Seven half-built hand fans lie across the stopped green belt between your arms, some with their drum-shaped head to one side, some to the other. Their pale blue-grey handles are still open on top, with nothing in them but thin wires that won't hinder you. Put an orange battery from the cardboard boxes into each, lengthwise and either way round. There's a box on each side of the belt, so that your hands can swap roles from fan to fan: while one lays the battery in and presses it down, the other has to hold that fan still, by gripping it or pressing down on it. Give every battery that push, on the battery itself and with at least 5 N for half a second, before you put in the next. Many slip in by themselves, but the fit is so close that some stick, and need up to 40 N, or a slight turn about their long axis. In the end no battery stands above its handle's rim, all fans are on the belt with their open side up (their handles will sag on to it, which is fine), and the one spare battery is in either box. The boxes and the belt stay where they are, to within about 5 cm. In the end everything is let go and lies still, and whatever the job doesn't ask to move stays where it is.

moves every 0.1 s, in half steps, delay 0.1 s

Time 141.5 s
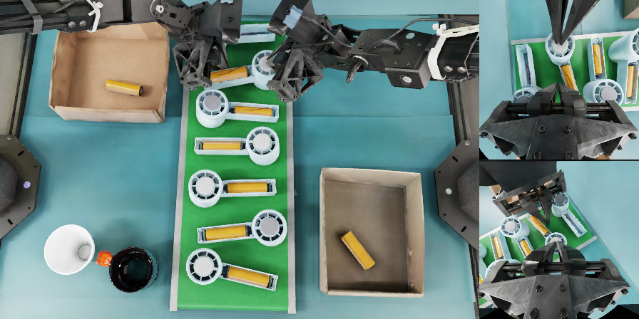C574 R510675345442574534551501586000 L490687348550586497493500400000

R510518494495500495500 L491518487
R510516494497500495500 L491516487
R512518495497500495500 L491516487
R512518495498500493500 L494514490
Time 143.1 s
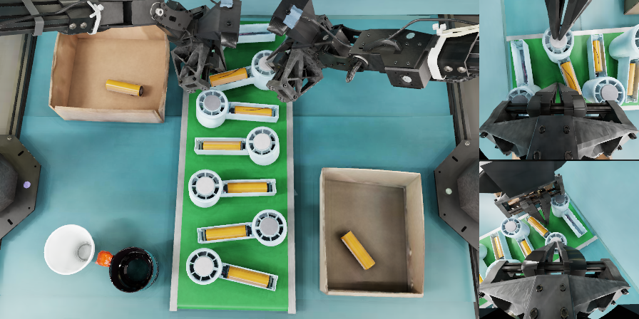C574 R510675344442574534552501586000 L489689347549587496492499400000

R511518497497500495500 L502500494
R511516497495500495500 L502500494
R511518497495500495500 L502500494
R511516497497500495500 L501500496
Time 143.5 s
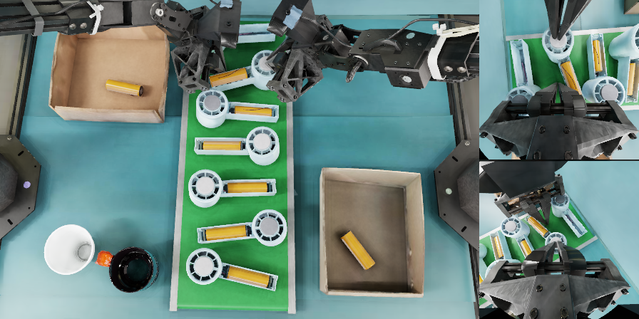C574 R510675344442574534551501586000 L489689347549587496492499400000

R511518497497500495500 L501502496
R512518495498500493500 L501500496
R511518497497500495500 L501500496
R511518497497500495500 L501500496
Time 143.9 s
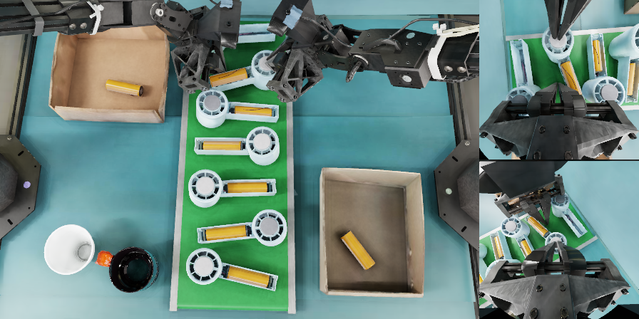C574 R510675344442574534551501586000 L489689347549587495492499400000

R511518497495502495500
R511516497495502495500
R513518497498500493500
R511518497498500493500
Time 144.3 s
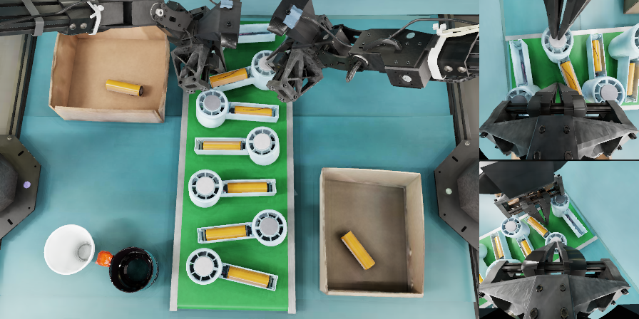C574 R510675344442574534551501586000 L489689347549587495492499400000

R511518497497500495500 L499504498
R512518495495500495500 L499506498
R511518497495502495500 L496508499
R511518497495502495500 L494510500
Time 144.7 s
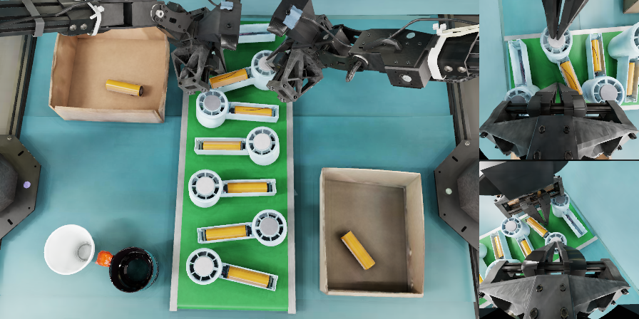C574 R510675344442574534551501586000 L489689346549587495491499400000

R511518497498500493500 L496508501
R511518497498500493500 L495506503
R511518497497500495500 L497504503
R511518497495500495500 L498504501
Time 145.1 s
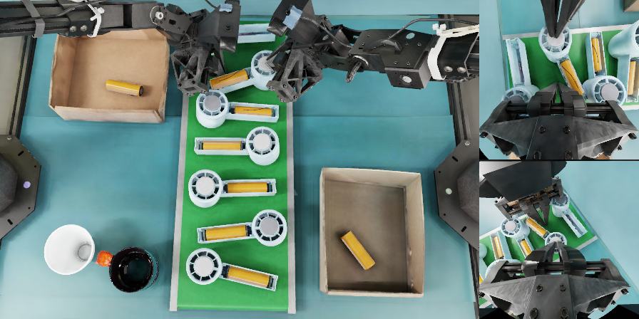C574 R510675344442574534551501586000 L488690346549587495491499400000

R511518497495502495500 L495504503
R511518497495502495500 L497502503
R511518497498500493500 L497502503
R511518497498500493500 L497502503
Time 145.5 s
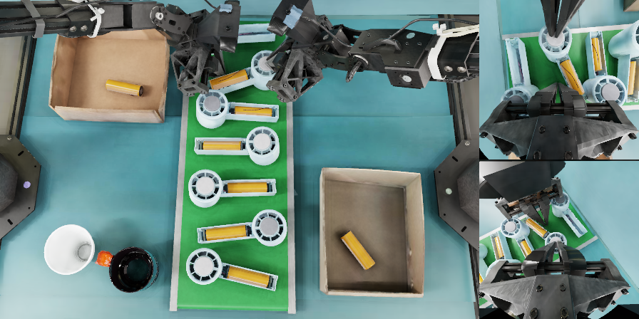C574 R510675344442574534551501586000 L488690346549587495492499400000

R511518497497500495500 L497502503
R511516497497500495500 L497502503
R511518497497500495500 L497504503
R513518497495502495500 L499500504
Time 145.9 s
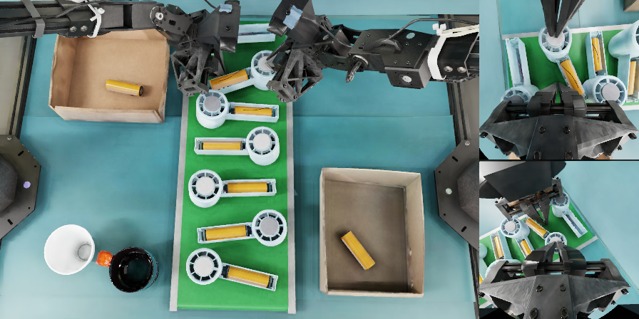C574 R510675344442574534551501586000 L488690346549587495492499400000

R511518497496500493500 L497502503
R511518497498500493500 L498504501
R511518497498500493500 L497502503
R513518497497500495500 L497504503
R511518497497500495500 L497502503
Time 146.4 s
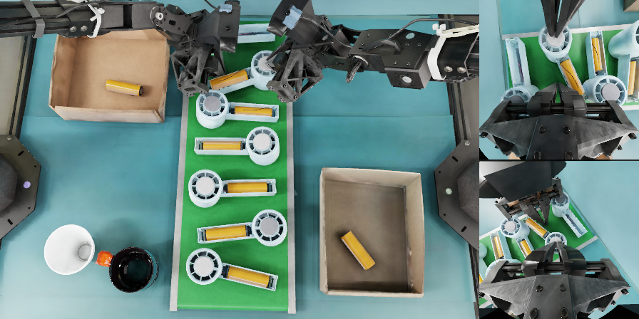C574 R510675344442574534551501586000 L488690346549587495492499400000

R511516497495502495500 L497504503
R511518497495502495500
R513518497497500495500 L497502503
R511518497497500495500 L497502503
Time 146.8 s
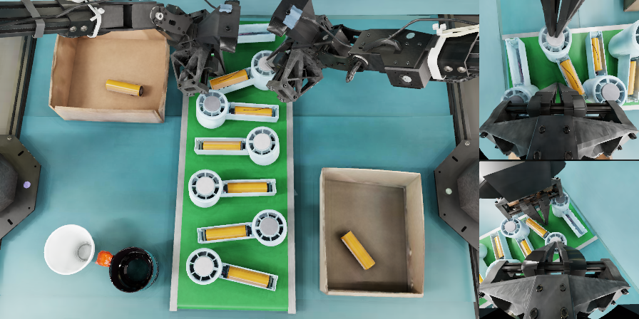C574 R510675344442574534551501586000 L488690346549587495491499400000

R511518497497500495500
R511518497497502495500 L498502501
R511518497497502495500
R511518497498500493500
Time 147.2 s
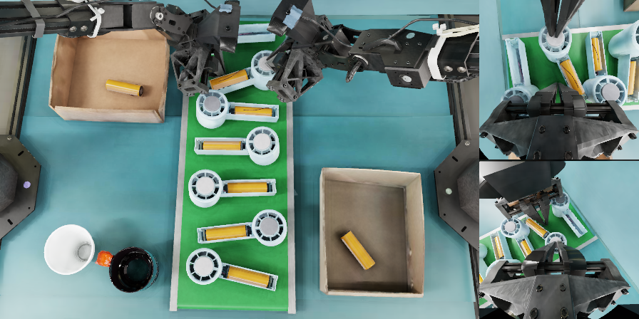C574 R510675344442574534552501586000 L488690346549587495491499400000

R511516497497500495500
R511518497497500495500
R511516497497500495500
R511516497497500495500
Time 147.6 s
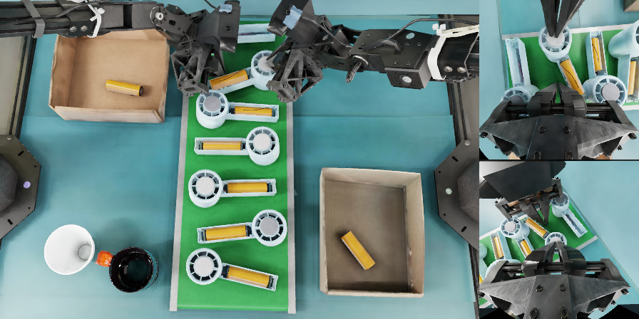C574 R510675344442574534551501586000 L488690346549587495491499400000

R511516497497500495500 L495504503
R511516497497500495500 L495506503
R511516497497500495500 L493510502
R511516497497500495500 L492512500
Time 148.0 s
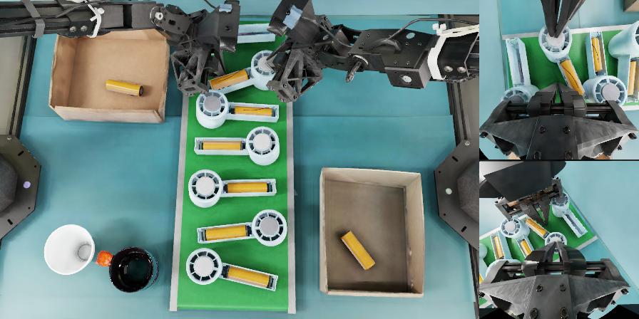C574 R510675344442574534551501586000 L489690346549587495492499400000

R511516497498500493500 L494510500
R511516497497500495500 L492512500
R511516497497500495500 L492512500
R511518497495500495500 L492512500
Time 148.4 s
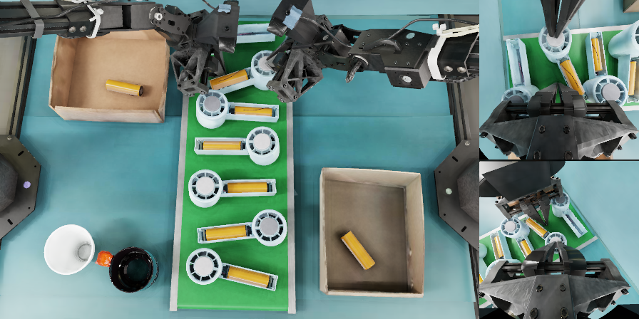C574 R510675344442574534551501586000 L489690346550587496492500400000

R511518497495502495500 L494510500
R511518497497502495500 L494510500
R511518497498500493500 L492510500
R511518497498500493500 L493510502
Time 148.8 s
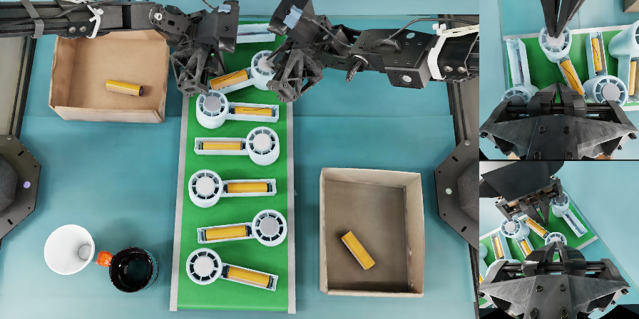C574 R510675344442574534551501586000 L489690346550587496492500400000

R513518497498500493500 L494510500
R511518497495500495500 L492512500
R511516497497500495500 L492510500
R513518497495502495500 L492512500
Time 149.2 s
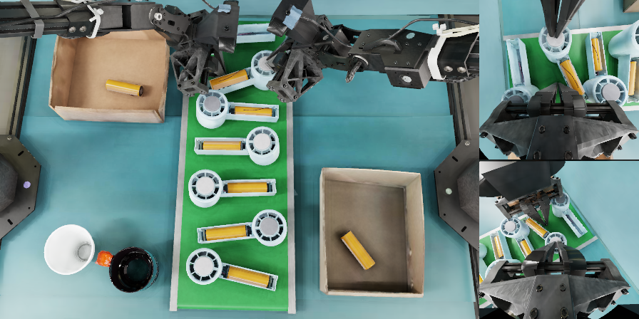C574 R510675344442574534551501586000 L489690346550587496492500400000

R513518497497502495500 L492510500
R511518497497500495500 L492512500
R511516497497500495500 L494510500
R511516497497500495500 L492512500
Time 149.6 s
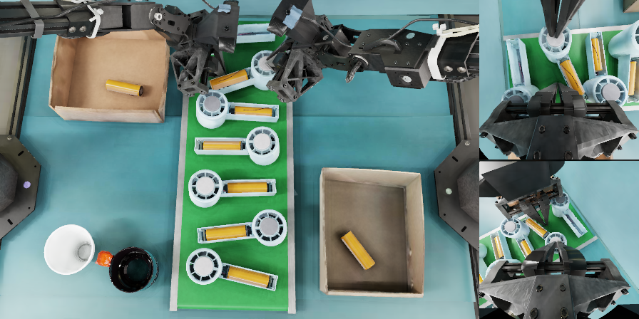C574 R510675344442574534551501586000 L489690346550587496492500400000

R511516497497500495500 L492512500
R511516497497500495500 L492510500
R511516497497500495500 L492512500
R511516497497502495500 L492492500499502504507
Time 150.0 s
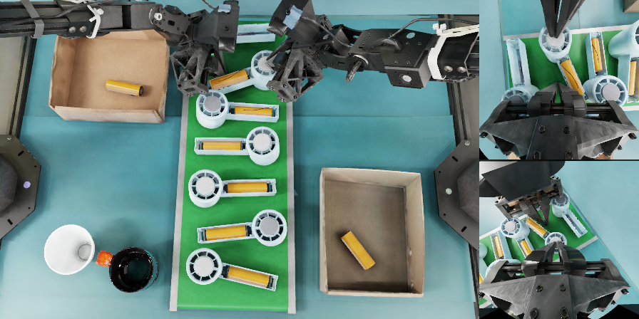C574 R510675344442574534551501586000 L489690346550587496492500400000

R511516497497502495500 L494472500499500504507
R511516497497500495500 L494446500499496504506
R511516497498500493500 L499420504502490501500
R511516497497500495500 L507402510505478497500
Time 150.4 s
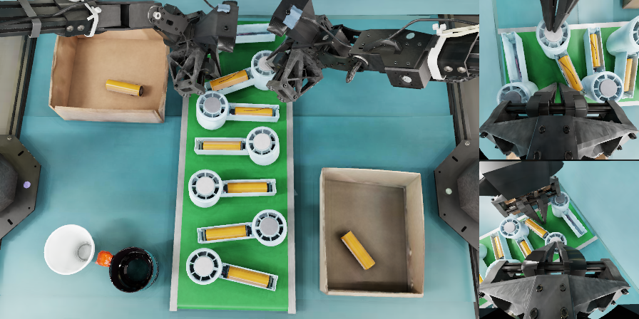C574 R510675344442574534551501586000 L485688345545589494495496400003

R511518497497500495500 L513396512508468494500
R511518497497500495500 L524404494507464496500
R511516497495502495500 L535408479507464496500
R511516497497500495500 L547434459509468496500
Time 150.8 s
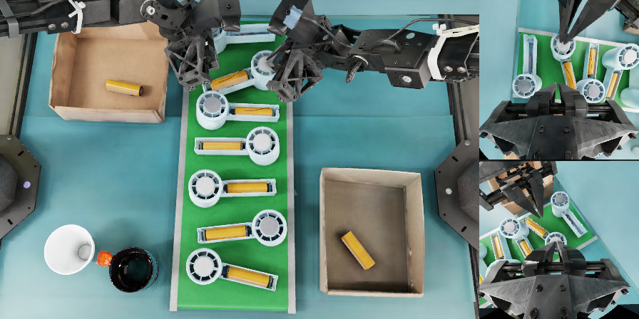C574 R510675344442574534551501586000 L487677344543590504519496402003

R511518497497500495500 L553456451509472496500
R513518497498500493500 L540474468508484494500
R511516497497500495500 L525484491508494494500
R513518497497500495500 L510490515506496493500
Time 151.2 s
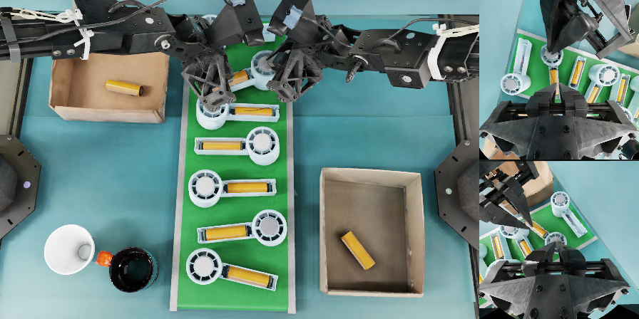C574 R510675344442574534551501586000 L492675336541591511530498405003

R511518497495500495500 L505494526505494495500
R511516497495502495500 L502494523504494495500
R511518497497502495500 L500494521
R511518497498500493500 L502492515
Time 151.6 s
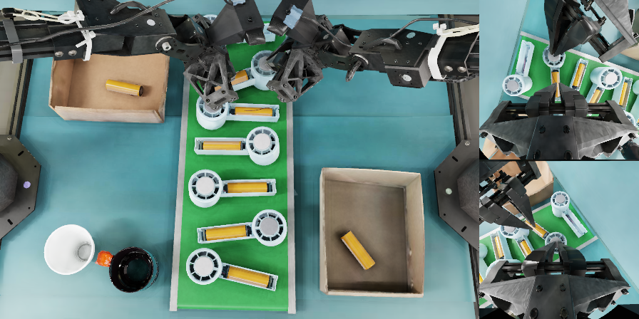C574 R510675344442574534552501586000 L493675337542590513532499405003

R511518497498500493500 L501490511
R513518497498500493500 L501490511
R511518497495500495500 L501490511
R511518497497500495500 L503490511
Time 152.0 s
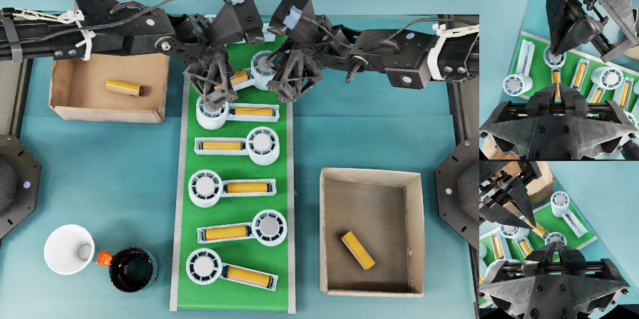C574 R510675344442574534551501586000 L492675338542590513532499405003

R511518497495502495500 L503490511
R511518497497502495500 L503490511
R511518497498500493500 L503490511
R511518497498500493500 L503488511
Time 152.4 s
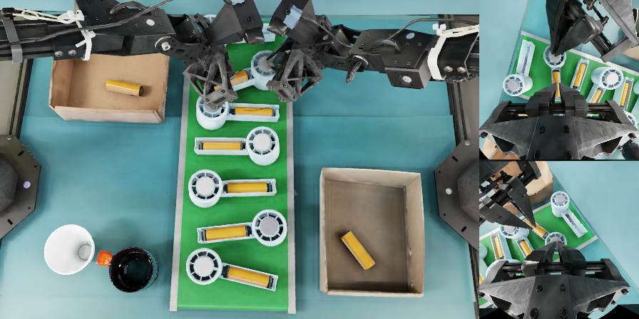C574 R510675344442574534552501586000 L493675338542590513532499405003

R511518497497500495500 L501490511
R511518497495500495500 L502490509
R511518497495500495500 L503490505
R511518497495500495500 L503490505
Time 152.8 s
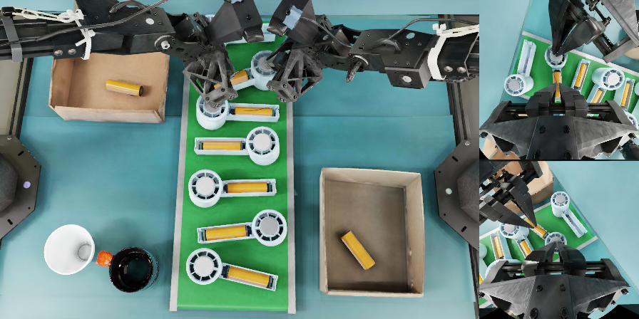C574 R510675344442574534551501586000 L492675338542590514533499406003

R513518497497502495500 L503490505
R511518497497502495500 L503490503
R511518497498500493500 L503490505
R511518497498500493500 L503492505
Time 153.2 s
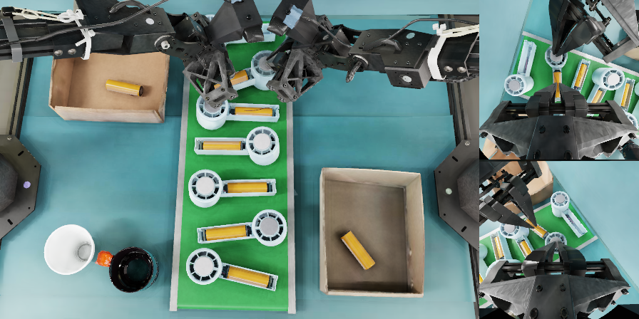C574 R510675344442574534552501586000 L492675338542590514533499406003

R511518497498500493500 L503492503
R511518497497500495500 L503492503
R511518497495500495500 L503492503
R511518497495500495500 L504492501
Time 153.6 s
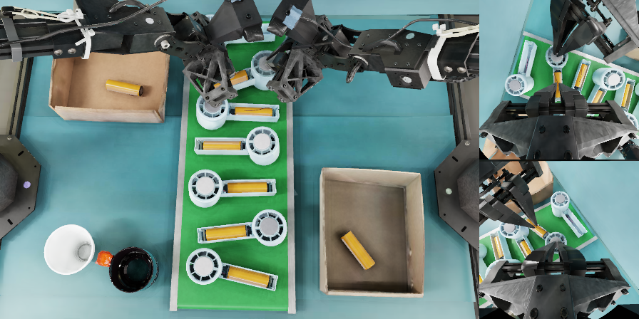C574 R510675344442574534551501586000 L492675339542590514533499406003

R511518497495500495500 L504490501
R511518497497500495500 L502492501
R511518497498502493500 L502492501
R513518497498502493500 L502494501
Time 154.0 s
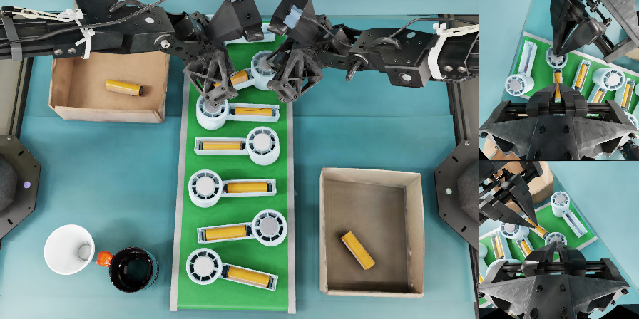C574 R510675344442574534552501586000 L492675339542590514533499406003

R511518497498500493500 L502492501
R511518497498500493500 L502494501
R511518497497500495500 L502494501
R511516497497500495500 L502500501
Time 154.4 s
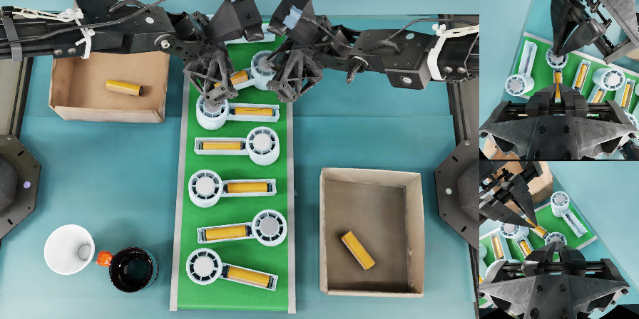C574 R510675344442574534552501586000 L493675339542589514533499406003

R511518497497500495500 L500504500
R513520497495500495500 L498512499
R513518497495500495500 L494518498
R513518497495502495500 L491528495
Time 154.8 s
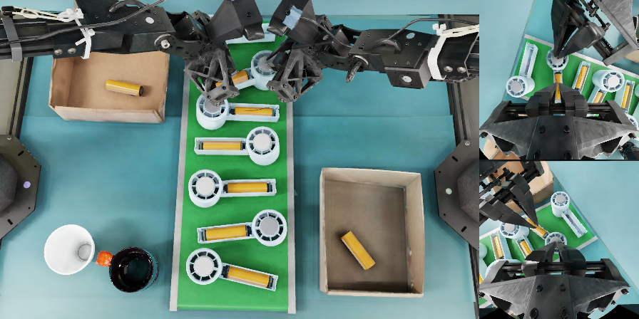C574 R510675344442574534551501586000 L493675339544588515533499406003

R511518497498502493500 L487532494
R511518497498500493500 L487534494
R511518497498500493500 L485538494
R513518497498500493500 L485540494498502506500
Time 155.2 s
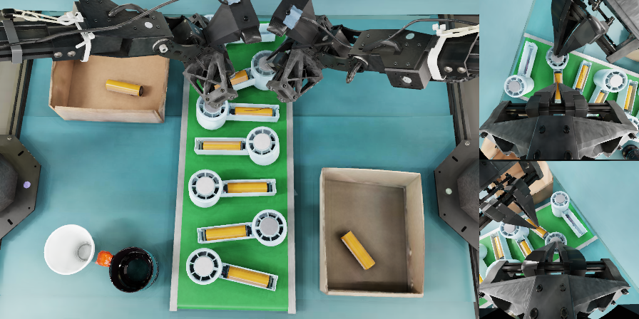C574 R510675344442574534552501586000 L493677339545588515534499406003

R511516497497500495500 L485540494498502506500
R511518497495500495500 L485542494496502505500
R511518497495500495500 L481548493496500507500
R513518499495502495500 L479552492497500510500
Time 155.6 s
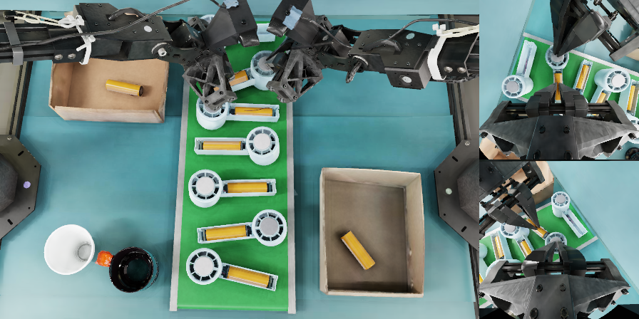C574 R510675344442574534551501586000 L493678339547587516533499406003

R513518497498500493500 L476558489497500510500
R513518499498500493500 L474564489495500511500
R513518499496502493500 L472568488495502511500
R513518499495502495500 L476558489495502511500
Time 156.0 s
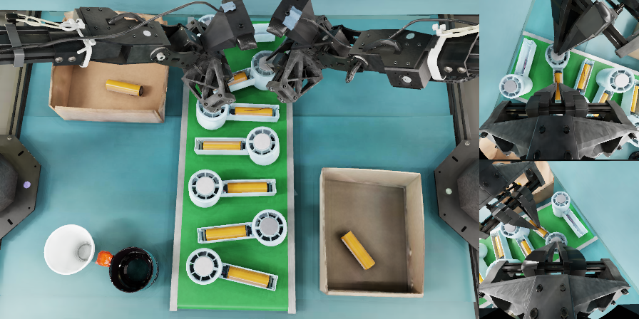C574 R510675344442574534551501586000 L492682339547587516533499406003

R515520500495502495500 L482540491497502510500
R515518500498502493500 L480542490497500512500
R515518500498502493500 L482540491495500511500
R515520500498500493500 L482540491495502511500
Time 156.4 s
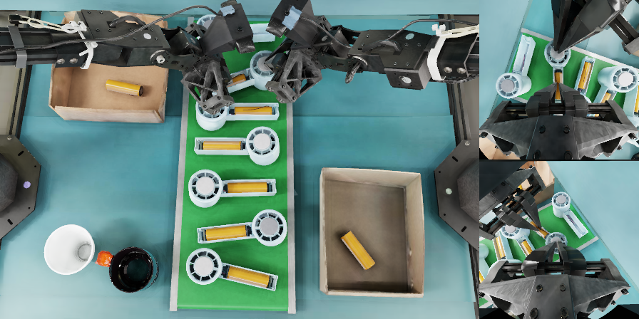C574 R510675344442574534551501586000 L492682339547587516533500406003

R516520500496500493500 L480540490495502511500
R516520500495502495500 L480542490495502511500
R515520500495502495500 L482540491497500510500
R516520500496502493500 L482540491497500510500
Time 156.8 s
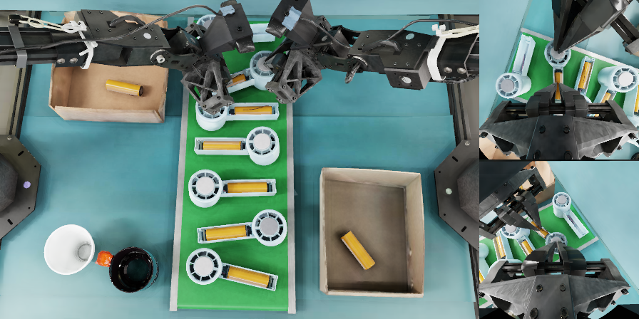C574 R510674344441574534551501586000 L492682339547587516533499406003

R516520502498502493500 L482540491495502511500
R515520500498502493500 L482538491495502511500
R516522500496502493500 L480540488495502511500
R515520500496502493500 L480540488497502512500
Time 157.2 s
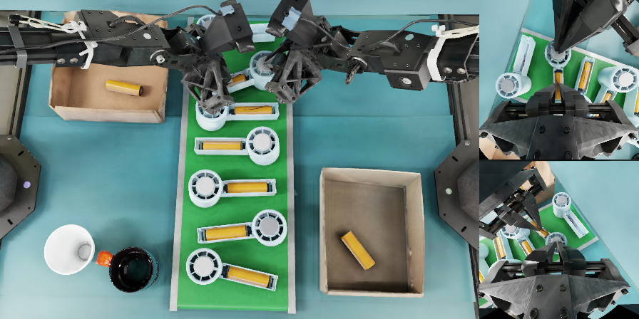C574 R510674344441574534551501586000 L492682339547587516533499406003

R516520500496502493500 L482540491497502512500
R516522500496500493500 L480540490497502512500
R516520500496502493500 L480540488495502511500
R516522500496502493500 L480540488495502511500
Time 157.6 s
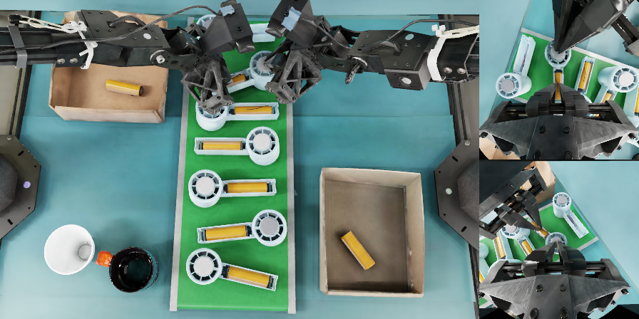C574 R510674344441574534551501586000 L492682339547587516533500406003

R516520500496502493500 L480540488495500511500
R516520500496500493500 L480540488495502511500
R516520500496502493500 L480540490497502512500
R516520500495502495500 L480540488497502512500
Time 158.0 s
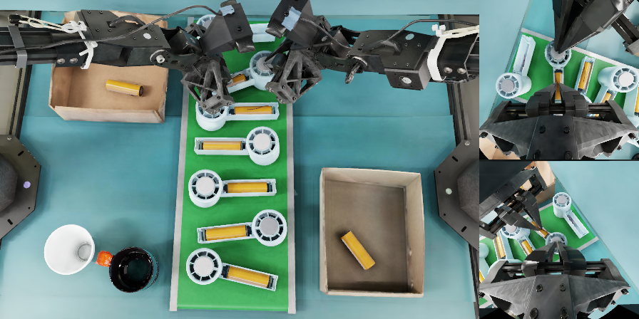C574 R510674344441574534551501586000 L492682339547587516533499406003

R516520500496502493500 L480540488495500511500
R516520500496502493500 L482538489495500511500
R516520500496502493500 L482538489495500511500
R516520500496502493500 L480540488495500511500
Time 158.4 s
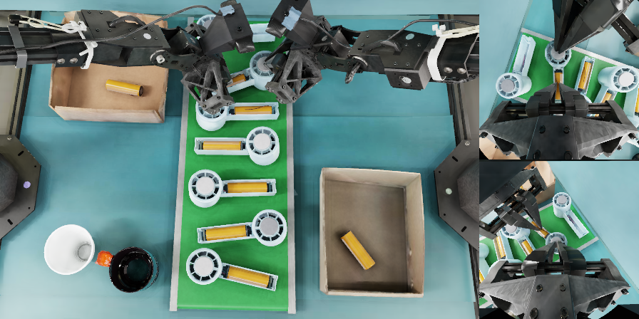C574 R510674344441574534551501586000 L492682339547587516533500406003

R516520500496502493500 L480540488495502511500
R519486493493502488500 L480518488495502511496
R523452484489500480500 L478496490497500512500
R544442440482516474500 L482458491499500504500
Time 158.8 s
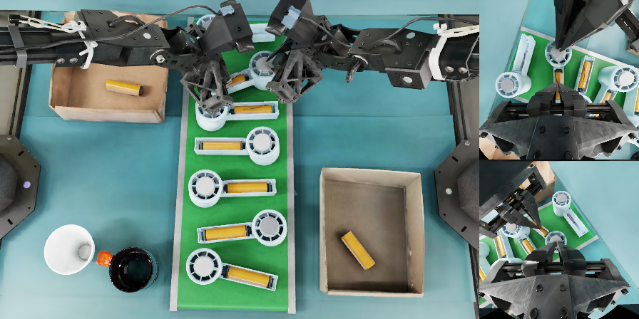C574 R512674342447579531551501586000 L490683339544588515534499406000

R554434397479532478500 L491418493502498492500
R558448360481534478500 L493396509506494485500
R567470349482530476500 L488398521507490483500
R577490349478528475500 L475428553507480483500
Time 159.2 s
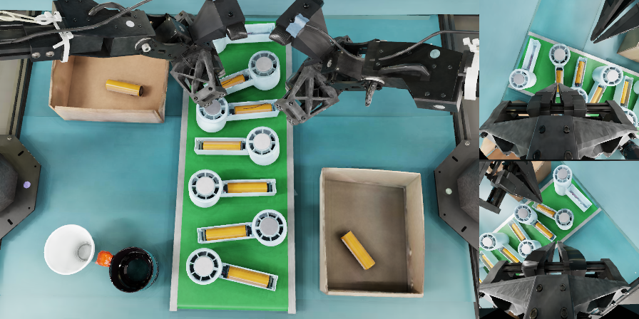C574 R523666317467591526571505570000 L488667341550585520538499408000

R579494352475526477500 L463456579507474483500
R579496350473520478500 L455478595508470486500
R578498347470518481500 L450490596508470488500
R577498349480512490500 L459514574507476490500
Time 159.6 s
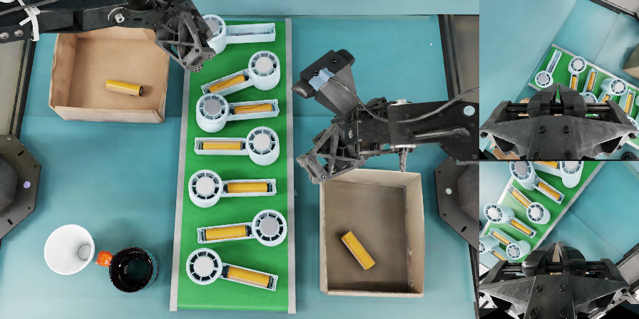C574 R535665290480597515581508558000 L481661357553578533554499416000

R574498353492508498500 L469534552507484491500
R574498353499502502500 L483542524504492495500
R572498354501498504500 L492546506
R561520380503494503500 L495542496
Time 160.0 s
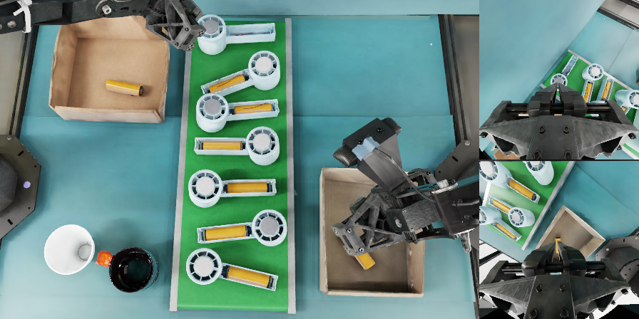C574 R545665267479597512583511555000 L479664363555574539559499419000

R550542404503490503500 L493534494496500505500
R531552448502494499500 L495526495496500505500
R519552476499498496500 L493526494496500505500
R508534500 L493526494496500505500
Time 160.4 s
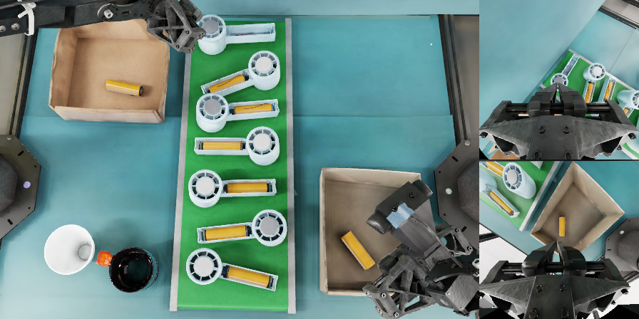C574 R552671253477597511581512558000 L479665363555574539559499419000

R504518507 L493524494496502505500
R504510509 L495524495496502505500
R503508511 L495524495
R502508509 L495524495496500505500
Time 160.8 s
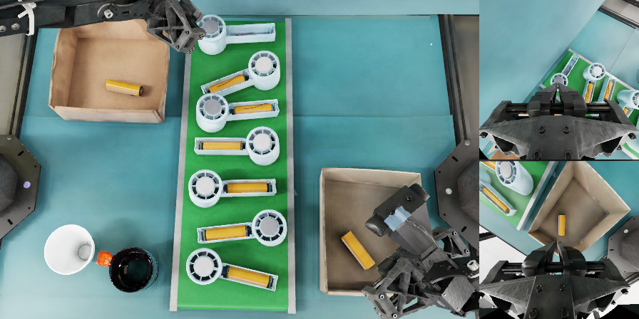C574 R552672253478597510581513558000 L479665363555574539558499419000

R502506509 L495524496496500505500
R502506509 L493524494496500505500
R504508509 L495522495
R502506509 L495524495496500505500
R502506509 L495522495
R502506509 L495522495496500505500
R502506509 L495522495
